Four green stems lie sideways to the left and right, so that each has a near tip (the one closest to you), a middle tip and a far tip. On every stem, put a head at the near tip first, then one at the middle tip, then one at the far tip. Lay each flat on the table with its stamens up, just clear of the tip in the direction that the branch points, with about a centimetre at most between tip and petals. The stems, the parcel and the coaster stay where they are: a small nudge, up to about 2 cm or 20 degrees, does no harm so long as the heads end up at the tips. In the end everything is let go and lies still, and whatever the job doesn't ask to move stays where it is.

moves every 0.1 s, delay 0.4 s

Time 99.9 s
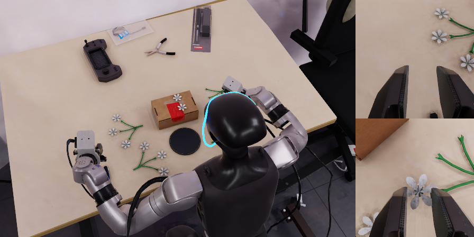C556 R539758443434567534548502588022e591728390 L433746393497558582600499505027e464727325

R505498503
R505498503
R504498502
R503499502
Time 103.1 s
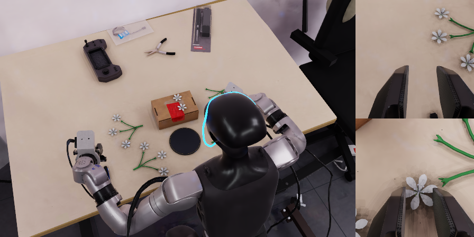C556 R541766445433566535548501588024e590731388 L433746393497558582600499505027e464727325

R466453485496492492500
R456463479494489488500
R447482474492487485500
R445497473491487484500
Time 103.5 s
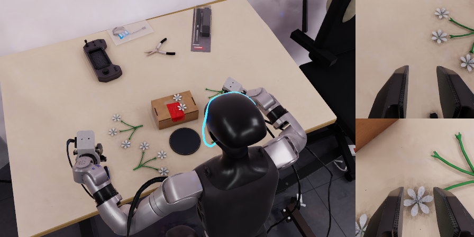C556 R538757445434566535546499589028e589727391 L433746393497558582600499505027e464727325

R455511478491491486500
R467516486494495488500
R480515494497498492500
R486512498499500495500
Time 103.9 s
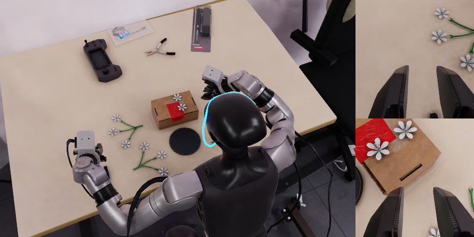C556 R522742441436572526534497594028e580719402 L433746393497558582600499505027e464727325

R495506501
R497502502
R500499503
R500499503
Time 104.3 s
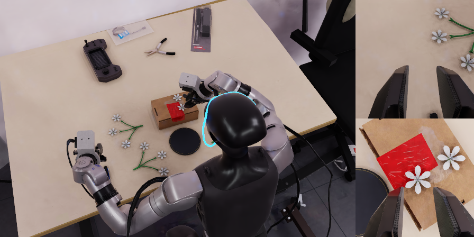C556 R507746433444582512523502597028e564714406 L433746393497558582600499505027e464727325

R500499503
R500499503
R500499502
R500499501
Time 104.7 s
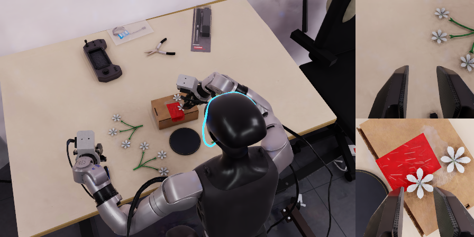C556 R506747433445583512523501597028e563715405 L433746393497558582600499505027e464727325

hold
hold
hold
hold
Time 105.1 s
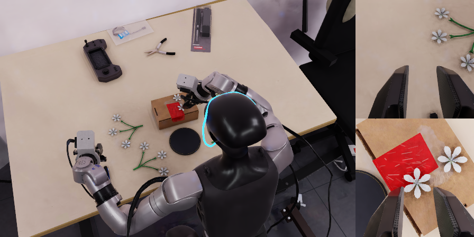C556 R506747434446583513524501597028e562715405 L433746393497558582600499505027e464727325

R497505500500500500506
R493511501500500500506
R494514501
R497516501
R500513501
R499510499
R501507499
R501505499
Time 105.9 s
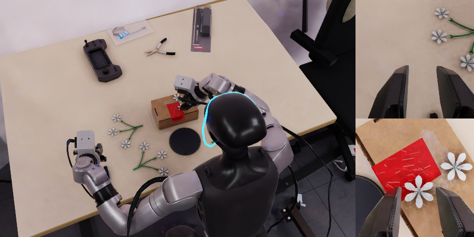C556 R504749434445583513523501597033e561716405 L433746393497558582600499505027e464727325

R501503499
R501503499
R501503499
R501503499
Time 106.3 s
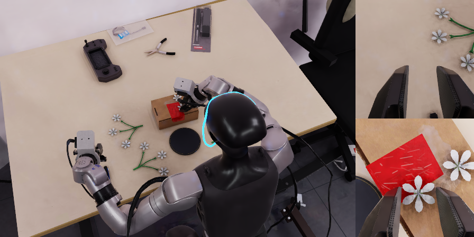C556 R503752434445583513524501597033e561717405 L433746393497558582600499505027e464727325

R501502499
hold
hold
hold
hold
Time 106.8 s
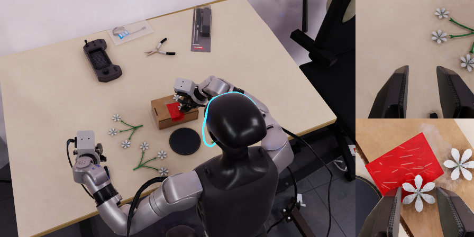C556 R504752434445583513524501597033e561717404 L433746393497558582600499505027e464727325

R500500500500499500480
R500500500500499500480
R500500500500500501488
R500500501500500500491
R504491503500501500491
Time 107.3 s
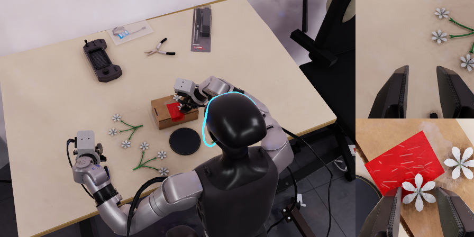C556 R504753434446583513524501597029e561717404 L433746393497558582600499505027e464727325

R508483505499501500491
R524482517500503500490
R535485526500503501490
R544499534500504501490
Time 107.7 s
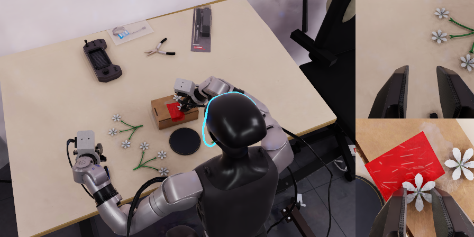C556 R504752434445583513523501597022e562717405 L433746393497558582600499505027e464727325

R545514536499504501490
R537522532500503501490
R529525527501503500490
R516521517
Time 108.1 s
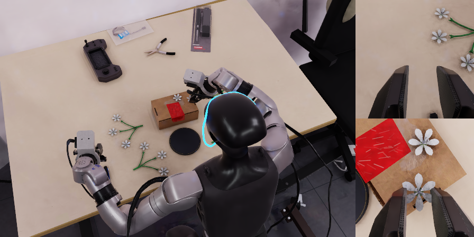C556 R514748441447583515528500596022e567713406 L433746393497558582600499505027e464727325

R510518512
R504510505
R503505502
R501502500
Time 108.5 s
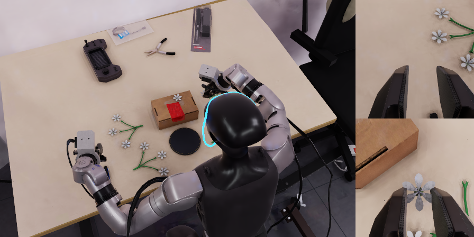C556 R526755451447583517532501595022e571713406 L433746393497558582600499505027e464727325

hold
hold
hold
R497508502
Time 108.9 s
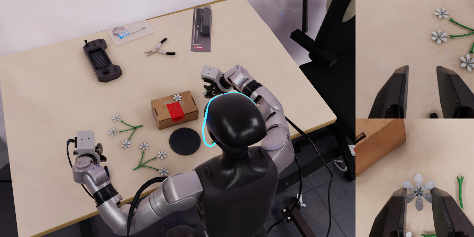C556 R527758453447583518532501595022e570714405 L433746393497558582600499505027e464727325

R493515503
R494518503
R496514504
R498509503
R498508502
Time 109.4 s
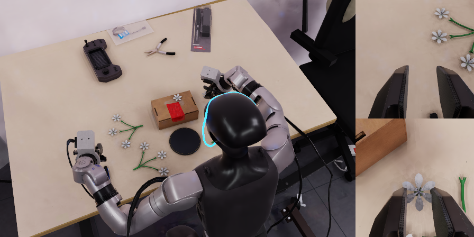C556 R526760453446583517532501595022e570715405 L433746393497558582600499505027e464727325

R499503502
R499502501
hold
hold
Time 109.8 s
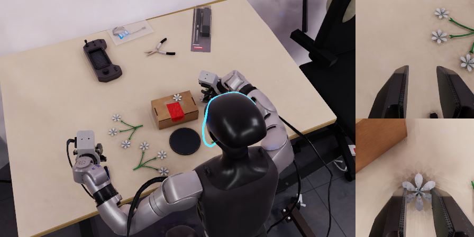C556 R525765453447583516532502595022e566717405 L433746393497558582600499505027e464727325

R499498500
R499498501
R498498500
R499499500
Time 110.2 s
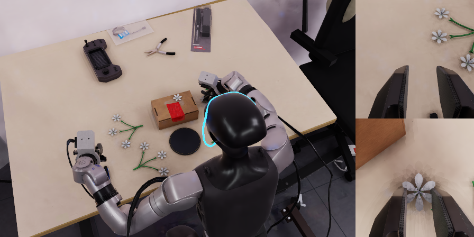C556 R525766453447583517532502595022e565717405 L433746393497558582600499505027e464727325

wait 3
R499500500500500501514
R499500500500500501505
R499489500
R499478499
R490459495501505504500
R481446491502509507500
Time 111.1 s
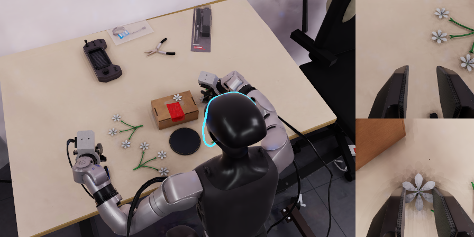C556 R525766454447583517532501595027e566717405 L433746393497558582600499505027e464727325

R463448483505516513500
R452458476507522516500
R452475476507522516500
R462486483506520513500
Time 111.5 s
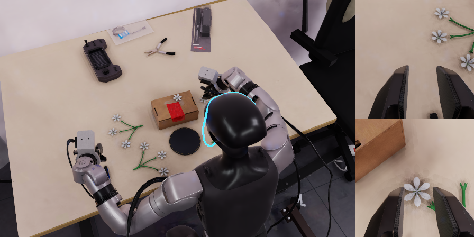C556 R524757453446582520535500594027e567716405 L433746393497558582600499505027e464727325

R479497495504515508500
R487503500503509504500
R498504504502505501500
R498503501
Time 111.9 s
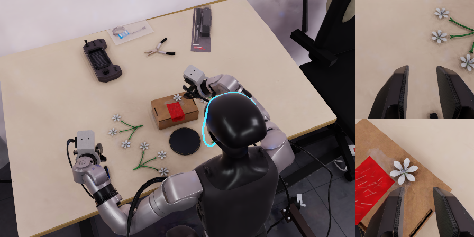C556 R506746445439570537553501585027e562723402 L433746393497558582600499505027e464727325

R501503501
R501503500
R500503499
R500503499
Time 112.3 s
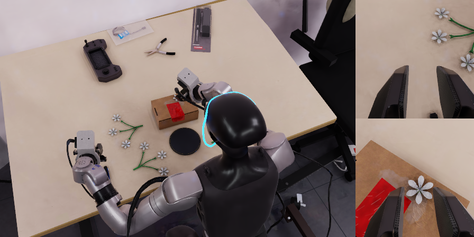C556 R501745444440566546561500579027e556728398 L433746393497558582600499505027e464727325

R500502500
hold
hold
hold
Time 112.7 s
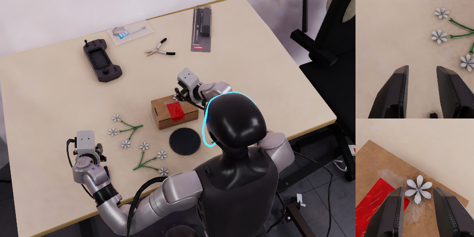C556 R501746444441566546562500579027e556728398 L433746393497558582600499505027e464727325

hold
hold
hold
hold
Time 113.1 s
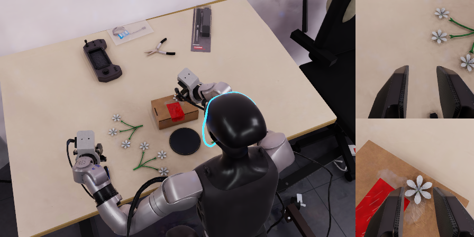C556 R501746444441566547562500578027e556728398 L433746393497558582600499505027e464727325

R498506502500500500507
R496512504500500500507
R496515504
R496514502
R498511501
R498508500
R499504500
hold
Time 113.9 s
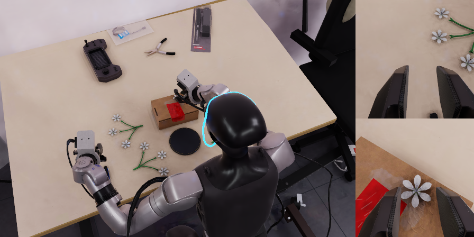C556 R501750446441566547563501578033e556729397 L433746393497558582600499505027e464727325

hold
hold
hold
hold
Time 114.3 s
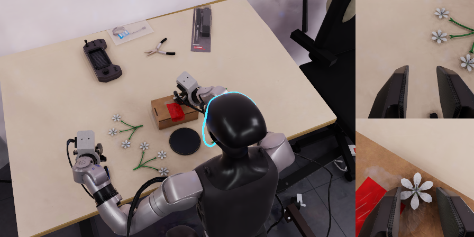C556 R500752446441566547563501578033e556729397 L433746393497558582600499505027e464727325

hold
hold
R500500500500500500479
R500501500500500500479
R500500500500500500488
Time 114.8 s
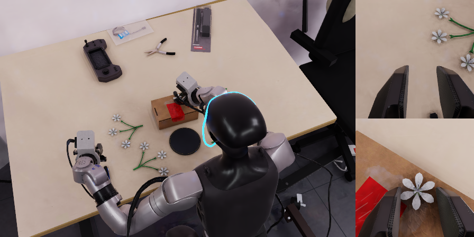C556 R500752446441566547562500578033e556729397 L433746393497558582600499505027e464727325

R500500500500500500491
R504491503500501500491
R508482506500503500491
R524480520500508500490
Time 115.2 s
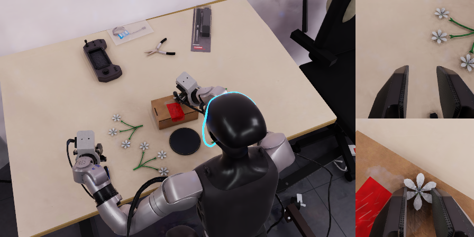C556 R500752446441566547562500578022e556729397 L433746393497558582600499505027e464727325

R536481531501512502490
R547497541500515502490
R547510543499516502490
R538519538500513501490
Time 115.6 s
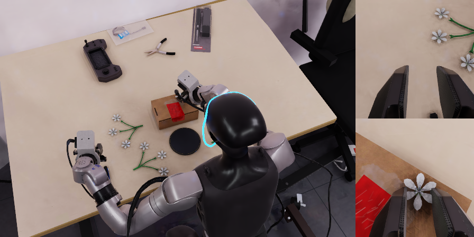C556 R503751447443567548564500577022e557728398 L433746393497558582600499505027e464727325

R530523531501510501490
R518520521501505501490
R511515515
R505507508
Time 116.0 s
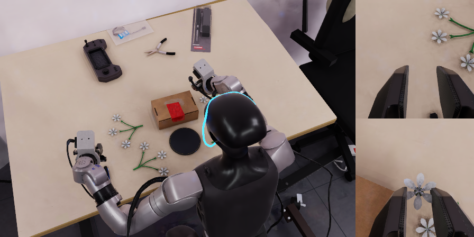C556 R518750460452567557576500565022e562726400 L433746393497558582600499505027e464727325

R502500505
R500495504
R500495503
R499495503
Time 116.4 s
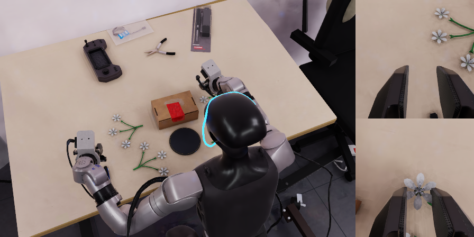C556 R524758467455567559580501560022e563725401 L433746393497558582600499505027e464727325

R499495503
R500496502
hold
hold
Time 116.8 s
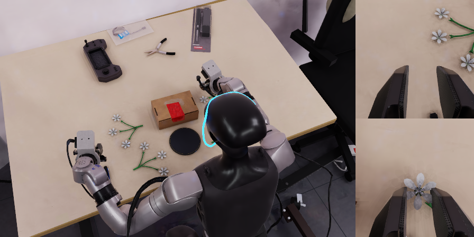C556 R525759467455567559580501560022e563725401 L433746393497558582600499505027e464727325

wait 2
R497506503
R495513506
R495519506
R496521503
R498517501
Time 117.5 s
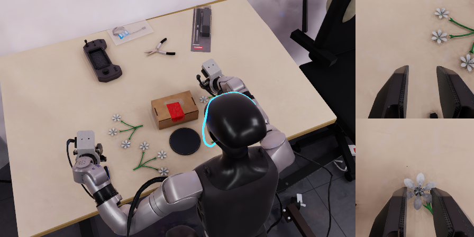C556 R524758468455566560580500560022e563725401 L433746393497558582600499505027e464727325

R499513500
R498508498
R497504498
R497501498
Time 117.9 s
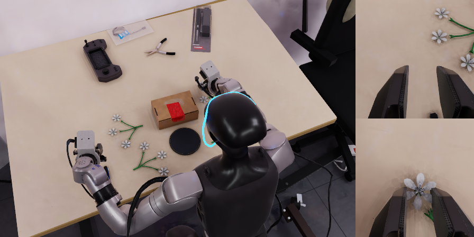C556 R523763470455566561580500559022e560723402 L433746393497558582600499505027e464727325

R497502498
R497501499
R498501499
R499501499
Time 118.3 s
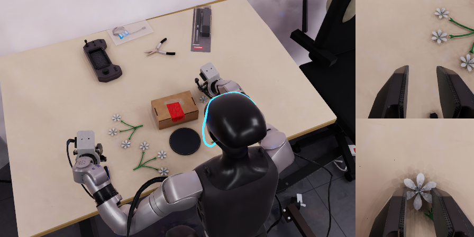C556 R524765470455566561581500559022e559723402 L433746393497558582600499505027e464727325

hold
hold
hold
R500501499500500500514
R500501500500500500505
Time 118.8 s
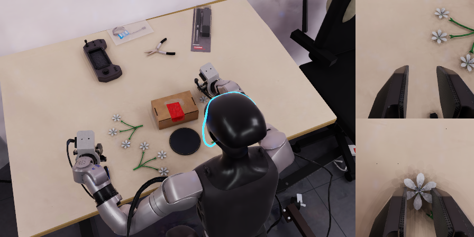C556 R523765470455566560580500560022e559723402 L433746393497558582600499505027e464727325

R501488499
R502476498
R516457491501499501500
R531447484502498502500
R549452473503497503500
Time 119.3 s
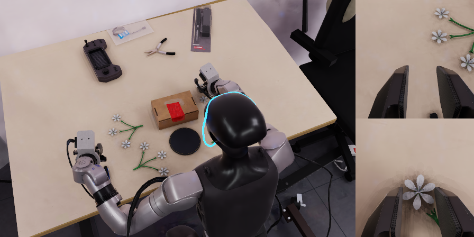C556 R523765470455566560580500560030e559723402 L433746393497558582600499505027e464727325

R554461465503495505500
R560474461504495506500
R562479463505495506500
R554484469505496505500
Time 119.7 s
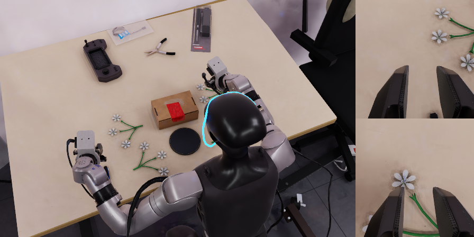C556 R532753467456566561580498560027e570726400 L433746393497558582600499505027e464727325

R546484476506496505500
R532485485506498505500
R525487491505500503500
R513489497504500502500
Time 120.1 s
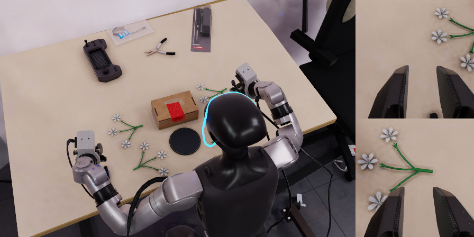C556 R554748452451564559577501564027e590729389 L433746393497558582600499505027e464727325

R509492500
R505495501
R506496501
R506497501
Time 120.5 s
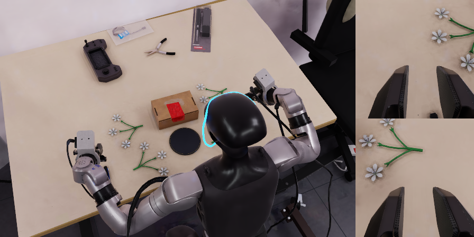C556 R564746446446560559575502566027e599729380 L433746393497558582600499505027e464727325

R506497501
R504498501
R503499500
hold
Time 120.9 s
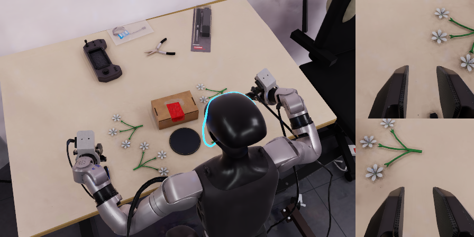C556 R564745446446559560575501567027e599728380 L433746393497558582600499505027e464727325

hold
hold
hold
hold
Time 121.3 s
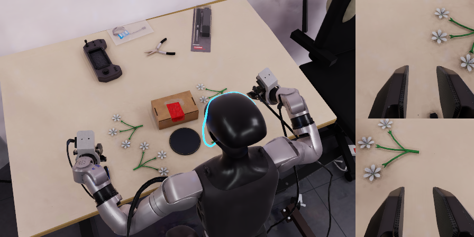C556 R566744446446559561575501566027e600728379 L433746393497558582600499505027e464727325

hold
hold
hold
hold
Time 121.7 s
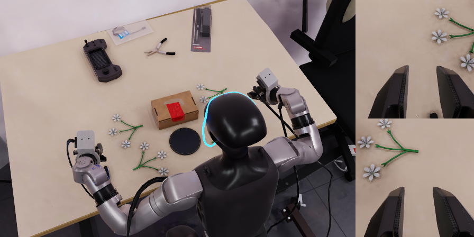C556 R566744446446559561575501566027e600728379 L433746393497558582600499505027e464727325

hold
hold
hold
hold
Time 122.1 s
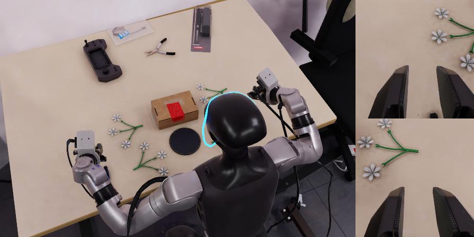C556 R566744446446559561575501566027e600728379 L433746393497558582600499505027e464727325

hold
hold
hold
hold
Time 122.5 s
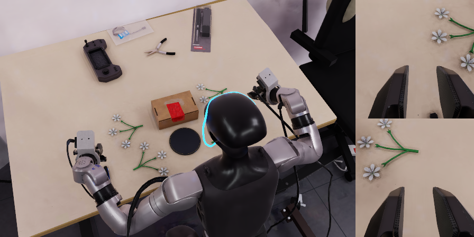C556 R566744446446559561575501566027e600728379 L433746393497558582600499505027e464727325

done
